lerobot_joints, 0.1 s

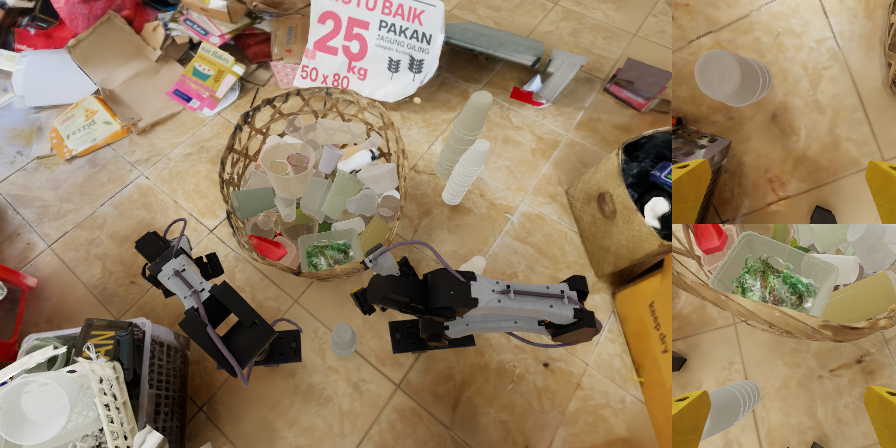R joints 79 36 38 -62 29 40, 106 -77 349, 55 35 -76, 53 -85 -1, 93. L joints 44 70 39 -41 6 21, 188 380 261, 29 14 -95, 38 -92 -2, 93. Camera -168 29 1166, 47 -3 -88, -8 -100 -1
{"right_j1.pos": 79.2, "right_j2.pos": 35.7, "right_j3.pos": 37.8, "right_j4.pos": -61.8, "right_j5.pos": 28.6, "right_j6.pos": 40.4, "right_grip.pos": 99, "left_j1.pos": 43.6, "left_j2.pos": 70.4, "left_j3.pos": 38.9, "left_j4.pos": -40.8, "left_j5.pos": 6.1, "left_j6.pos": 20.9, "left_grip.pos": 99}

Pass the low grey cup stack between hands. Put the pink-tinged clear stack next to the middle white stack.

{"right_j1.pos": 103.4, "right_j2.pos": 44.7, "right_j3.pos": 30.2, "right_j4.pos": -55.7, "right_j5.pos": 39.1, "right_j6.pos": 60.0, "right_grip.pos": 100, "left_j1.pos": 50.9, "left_j2.pos": 85.1, "left_j3.pos": 40.5, "left_j4.pos": -25.6, "left_j5.pos": 8.8, "left_j6.pos": 20.6, "left_grip.pos": 100}
